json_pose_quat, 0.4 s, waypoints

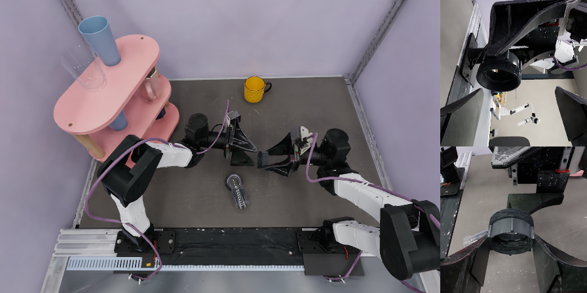R 224 -103 176, 9 100 -4, 99 -9 -6, 51. L 233 -54 195, -16 -99 -1, 0 -1 100, 88. Camera -107 21 854, 49 3 -87, 0 -100 -4
{"right": {"position": [0.224, -0.103, 0.176], "rotation": [0.484, -0.547, -0.468, -0.497], "gripper": 0.051}, "left": {"position": [0.233, -0.054, 0.195], "rotation": [0.702, 0.707, -0.056, -0.059], "gripper": 0.088}}

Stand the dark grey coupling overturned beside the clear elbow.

{"right": {"position": [0.234, -0.081, 0.195], "rotation": [0.471, -0.533, -0.462, -0.529], "gripper": 0.011}, "left": {"position": [0.239, -0.053, 0.188], "rotation": [0.704, 0.708, -0.035, -0.050], "gripper": 0.089}}
